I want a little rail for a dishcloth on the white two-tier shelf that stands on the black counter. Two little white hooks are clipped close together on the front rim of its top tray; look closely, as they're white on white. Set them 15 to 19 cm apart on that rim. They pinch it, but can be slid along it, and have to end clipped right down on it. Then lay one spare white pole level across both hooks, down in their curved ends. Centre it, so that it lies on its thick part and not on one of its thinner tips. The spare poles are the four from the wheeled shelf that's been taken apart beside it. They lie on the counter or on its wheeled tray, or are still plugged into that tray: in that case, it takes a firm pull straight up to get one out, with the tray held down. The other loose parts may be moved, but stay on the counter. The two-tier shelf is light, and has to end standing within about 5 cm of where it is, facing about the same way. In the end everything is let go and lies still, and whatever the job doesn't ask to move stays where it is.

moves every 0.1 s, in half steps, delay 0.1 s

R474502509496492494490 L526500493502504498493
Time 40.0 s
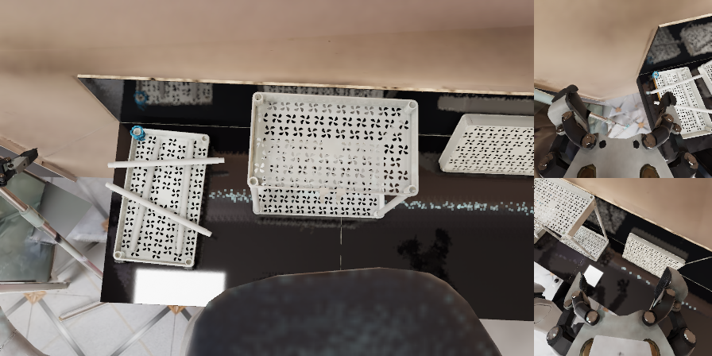C578 R614678284462559572589500546121e613677176 L385700313521556580597501474120e418694203

R449506517491484488490 L553502485504508496493
R415508526487470481477e565442521 L577506476506512494486e511504439
R399512531485464475483e586422538 L589506472508514494490e508500428
R385518530481460471473 L593510467506514496485
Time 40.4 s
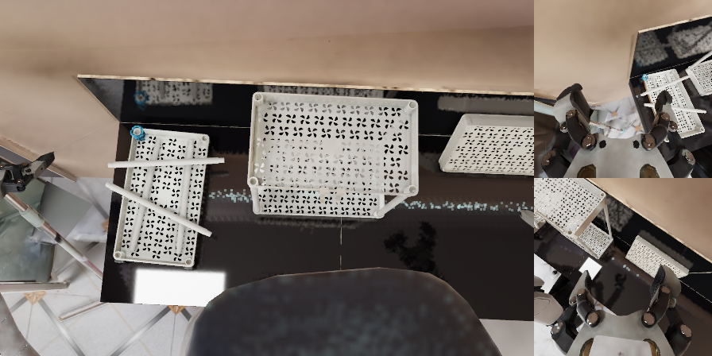C578 R602679289460566563582495557101e620672180 L397700311528551581595499468108e421695198

R383518530481460471482 L595508469506514494490
R379514524481460471474 L597506471508514494485e523500443
R377514516481460471483 L595508471508514494490e515494439
R372514506483458471478 L595516467506516494486
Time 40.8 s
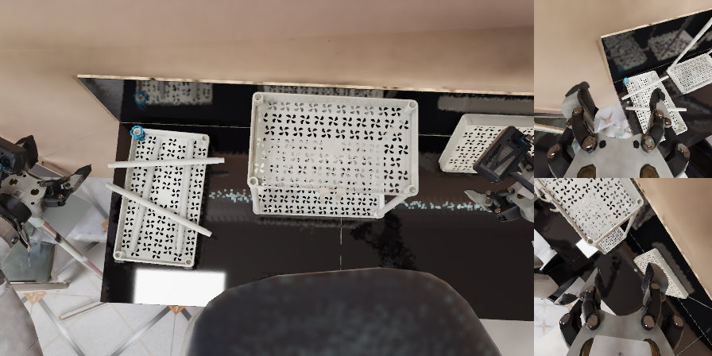C578 R576682295461583540560490579066e636651205 L418701304539544581591497458088e427696185

R372514500483458471486 L595514469506516492491
R373514492483460471483 L595514471506514492487e524492453
R375514486483462471489 L593516471508514494491e516486449
R375514480483462473486 L593522467506516494489
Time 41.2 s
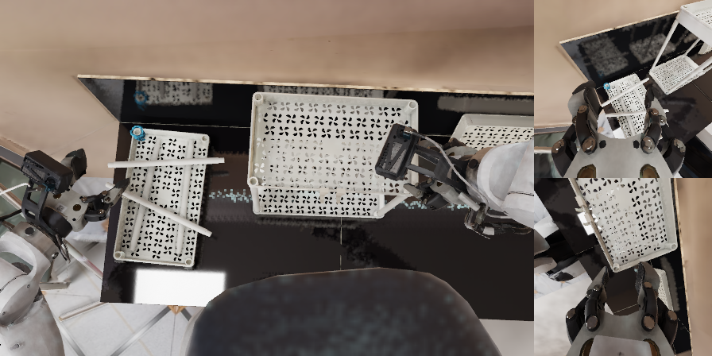C578 R553684294468592522537491592047e636629234 L434702300548539579587495450075e432696178

R377512480485464473491 L595522469506516492493
R389510481487468477489 L593522471508514492491
R401510483489472481493 L593524471508512492494e512484461
R429506489491480486493 L593526471506512492491e492480460
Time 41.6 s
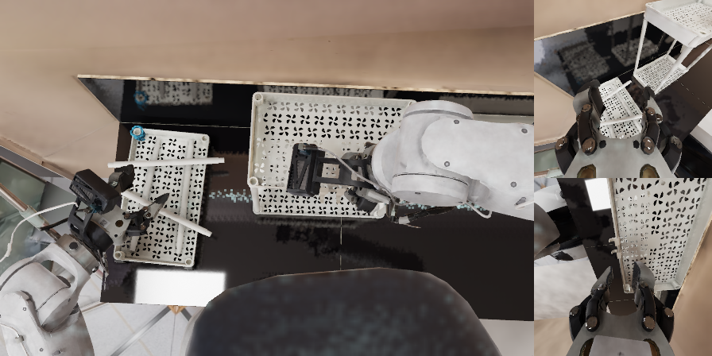C578 R530687289482598505514497599032e616610261 L452706295557532576581495442063e439695171

R450504492494486490500 L595534467504516494494
R474502497498494494500e459474514 L593532469506516492492
R490502498e478474499 L591530472506514492495e495488482
R502500504 L587530472506514492493e473486483
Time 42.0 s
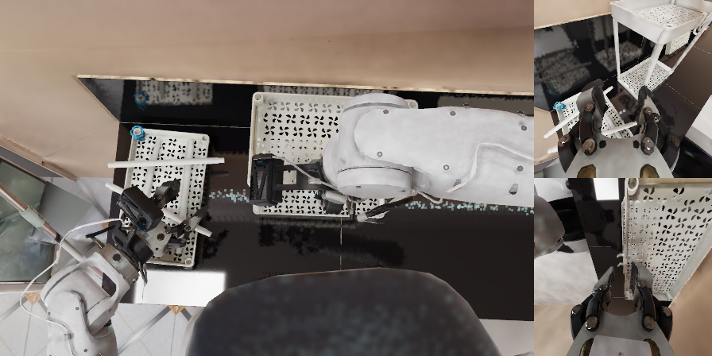C578 R521688287487599500505500600028e603605269 L472712289566524571574494433052e441692165

L587534470506516494495
L567528477504510494495
L549518484502506496500e466494500
L526510491e462494502
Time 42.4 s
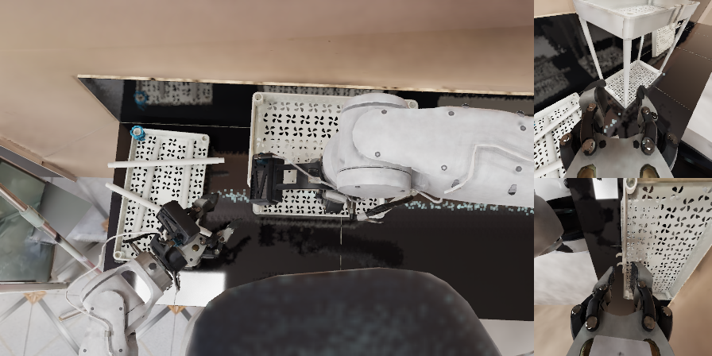C578 R522688288488599501506500600027e603603268 L485717285571519568569495428046e438691164

L512506491
hold
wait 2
R504518502500500490500 L515502515500502500495
R506536504499500480500 L530504533500502500495
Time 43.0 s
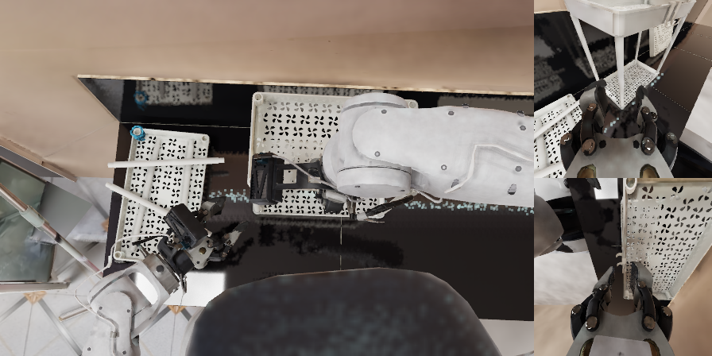C578 R522688288490599501506500600027e601603269 L488718285573520566568494427044e435691166

R506548502497500482500 L538504540500500498490
R506550502497500488500 L540506538500500498492e492518542
R504546500500500494494e475502511 L536506532500500500489e486514537
R502540498500500496494e480500509 L531508523500502502493
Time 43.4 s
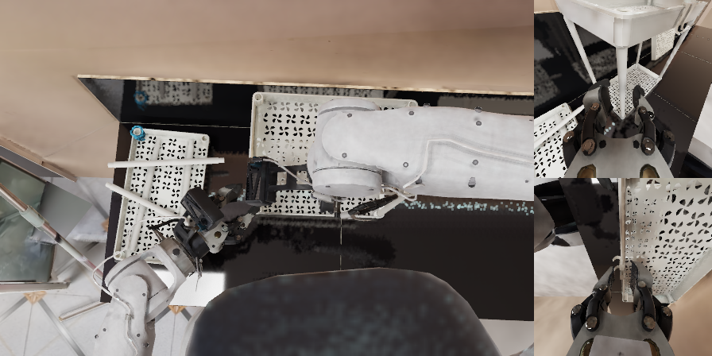C578 R522698288498600500506500600026e595604273 L495719292572519566568494427032e435694172

R504522500 L517504513500502500468
R502508500 L506502506500500500471
L500500500500500500484
L500500500500500500491
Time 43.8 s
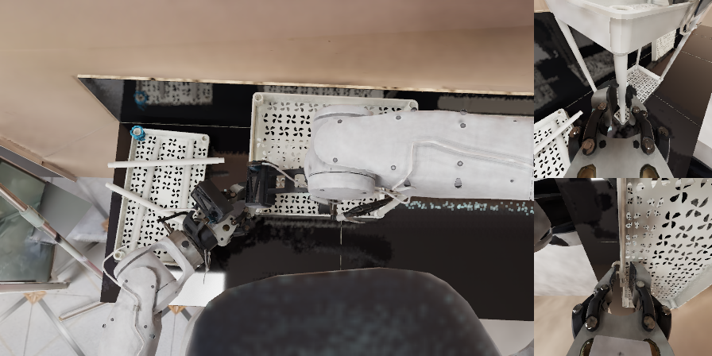C578 R523700289500600500506500600022e593604273 L497719294573519566568494427010e435695175

L500502500500500500491
L500502500500500500491
L500500500
L500500500
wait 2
R498500498
R496500498
R496500498500500500495
R496500500500500502495
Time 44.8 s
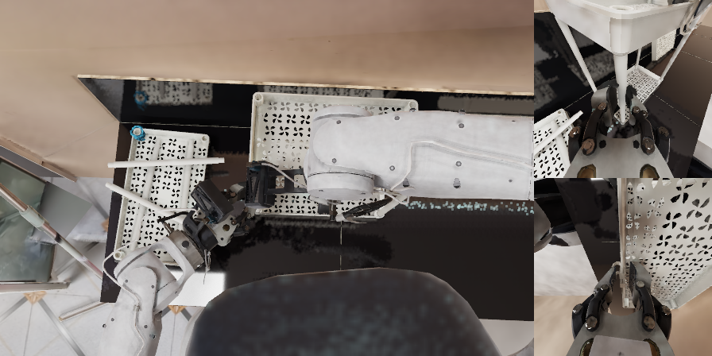C578 R523700288500600500506500600021e593604274 L497719294573519566568494427010e435695175

R498498500500500502494
R498498500500500500494
R498498498500500500494
R498498498500500500495
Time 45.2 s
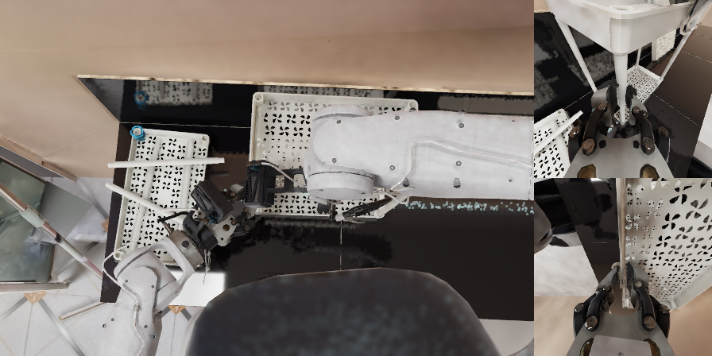C578 R523701289500600500506500600012e593604274 L497719294573519566568494427010e435695175

R500498500500500500495
R500498500500500500495
R500500500500500500495
R500500500500500500495
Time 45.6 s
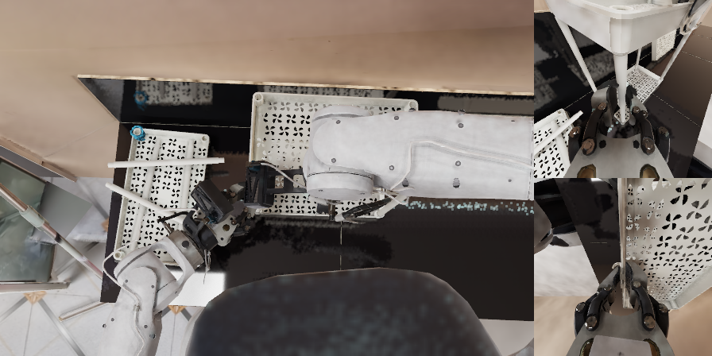C578 R522700288500600500506500600009e592604274 L497719294573519566568494427010e435695175

R500500500500500500495
R492500500500500500507
R484500501
R478500501
R474500499 L504500498
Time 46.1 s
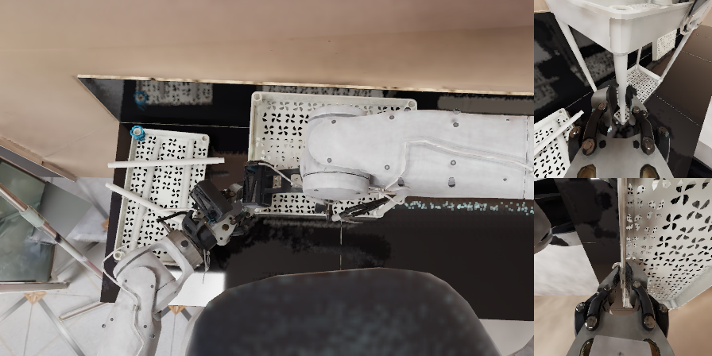C578 R522701289501600500506500600009e591604274 L496719294572519566568494427010e435695175

R472500499 L506500496
R472500499 L504500496
R472500501 L504500498
R472500501 L504500498
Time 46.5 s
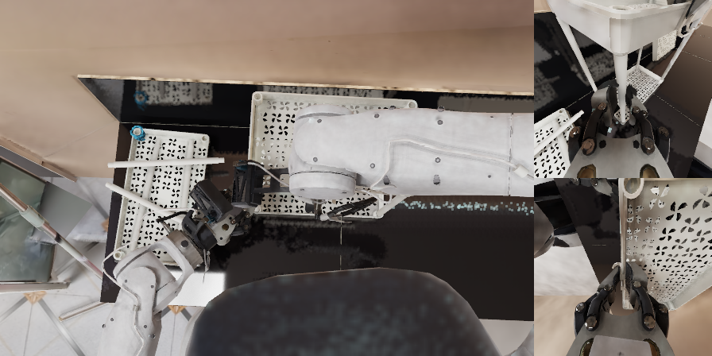C578 R518700289501600500506500600010e587604275 L496719294572519566568494427010e435695175

R474500501 L504500498
R474500501
R474500501
R472502501e476492501
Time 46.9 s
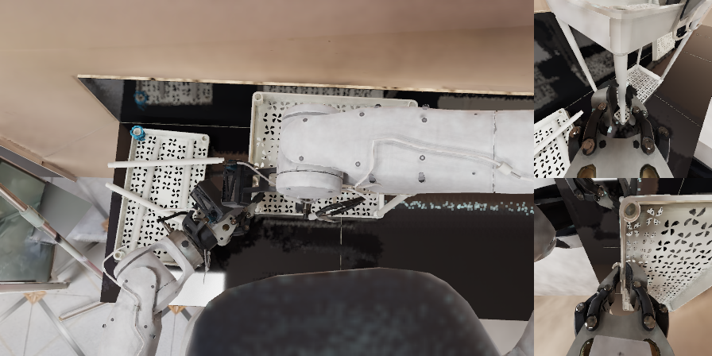C578 R514700289501600500506500600010e584604276 L497719294573519566568494427010e435695175

R480502501e482492501
R490500500
R496500500
R496500500
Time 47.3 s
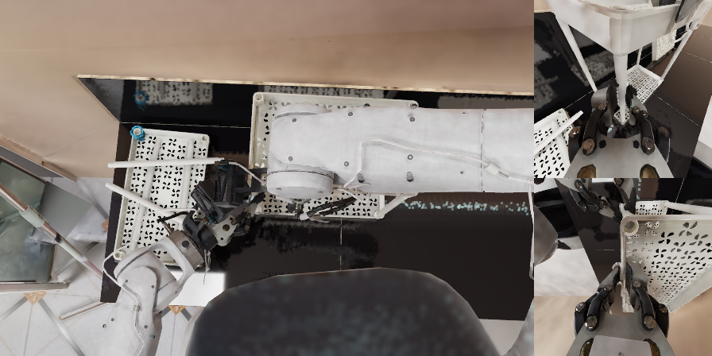C578 R511701289500600500506500600010e581604277 L497719294573519566568494427010e435695175

R496500502
R496502502
hold
R498500500500500502514
R498500500500500502510
R502500502500500500506
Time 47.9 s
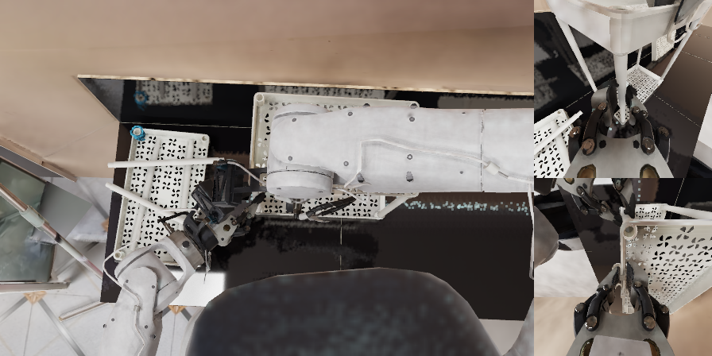C578 R511701289499600500506500600020e582604277 L498719293573519565567494426010e435695175

L494500502
L494500502
L496500502
R532500498 L496500502
R560500497
R568500497
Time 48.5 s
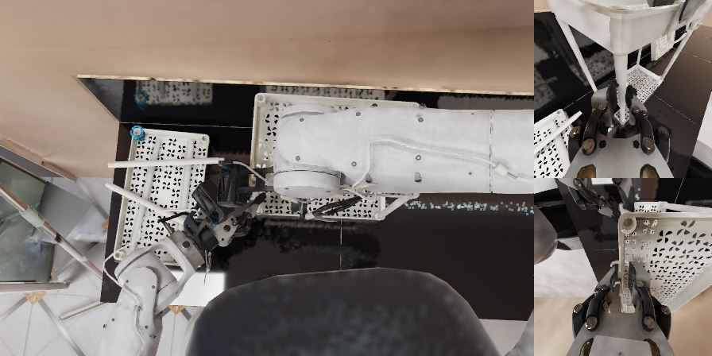C578 R516700289499600500506500600020e586603275 L497719294573519566568494427010e435695175

R560498495
R534500496500500500495
R510500498500500500495
R500500498500500500495
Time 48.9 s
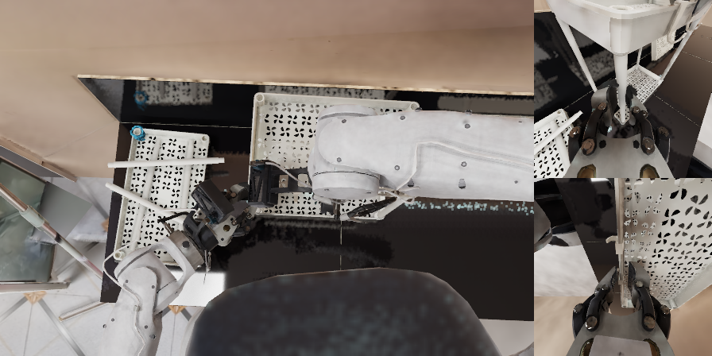C578 R524700289499600500506500600016e594603273 L497719294573519566568494427010e435695175

R500500498500500500495
R500500498500500500495
R500502498500500500495
R500502498500500500495
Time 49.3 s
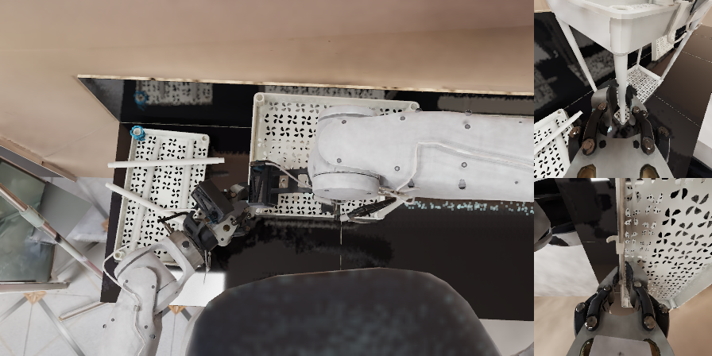C578 R524700288499600500506500600009e594603273 L497719294573519566568494427010e435695175

R500500498500500500495
R500500500500500500495
R500500500500500500495
R500500500500500500495
R512500499500500500509
R524500499
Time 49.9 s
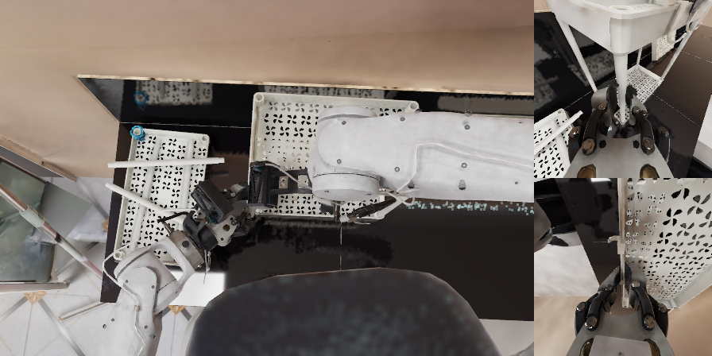C578 R524700288499600500506500600006e594603272 L497719294573519566568494427010e435695175

R534500500
R536502500
R536502500 L496502502
R536504498 L496502502
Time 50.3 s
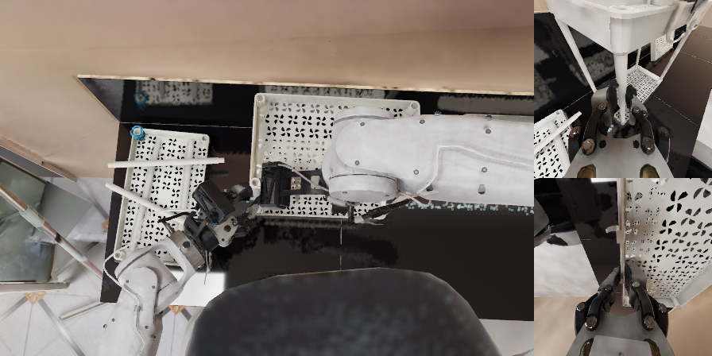C578 R528700288498600500506500600007e599603270 L498719293573519565567494426010e435695175

R538504498 L496502502
R538504498 L496502502
R538504498 L496502502
R538502498
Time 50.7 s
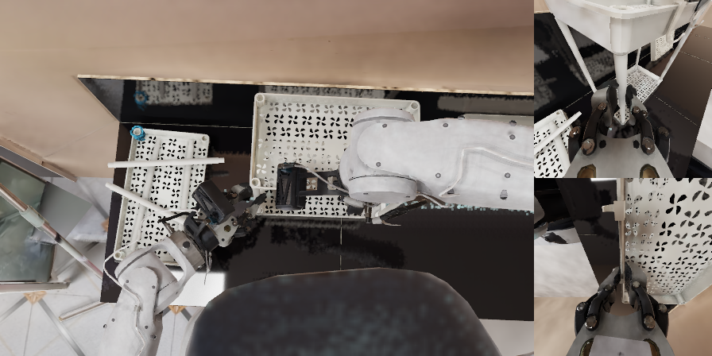C578 R535700288498600500506500600007e605603267 L498719293573519565567494426010e435695175

R538502498
R538502498
R536504498
R536504496
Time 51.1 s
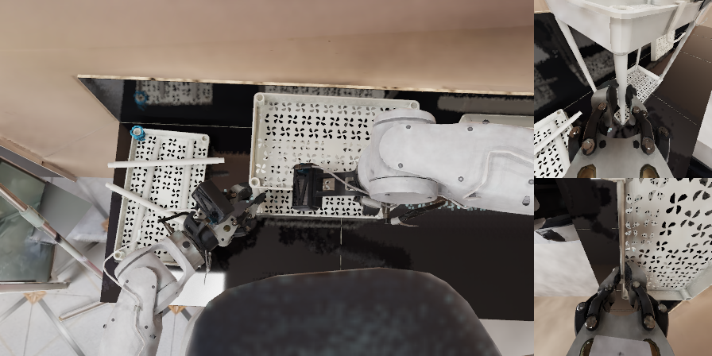C578 R540700288498600500506500600007e609604264 L497719294573519566568494427010e435695175

R536502496
R538502496
R536502498498502496509
R536502498
